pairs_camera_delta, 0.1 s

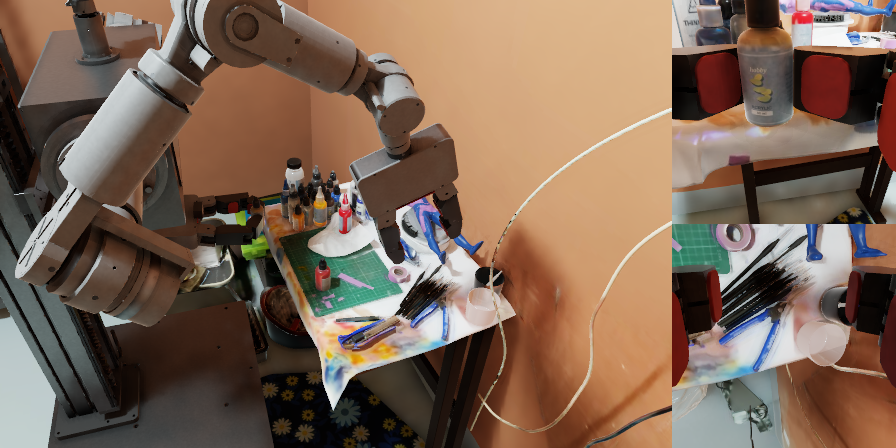R 184 35 1094, 28 55 79, 91 -42 -3, 106. L -183 -15 1364, 98 -4 19, 17 65 -74, 3. Camera 884, 0 -79 -62

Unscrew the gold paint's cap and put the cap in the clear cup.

R: position x=-26 y=-15 z=+6 rotation rx=+1.4 ry=+3.3 rz=+8.1 | L: position x=+0 y=+19 z=-39 rotation rx=-0.1 ry=+5.9 rz=+4.7 grip=-3
